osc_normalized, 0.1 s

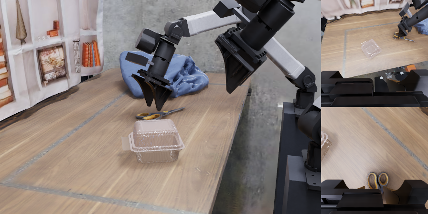R 481 -1 50, 31 36 -88, 74 -67 -1, 58. L 201 292 206, 63 -13 -77, -20 -98 1, 74. Camera 139 1160 419, 26 -92 -30, -96 -27 -1

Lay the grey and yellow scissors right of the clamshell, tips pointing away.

[0.011, -0.005, -0.002, -0.003, 0.003, -0.024, -0.56, 0.000, 0.000, 0.000, 0.000, 0.000, 0.000, -1.00]
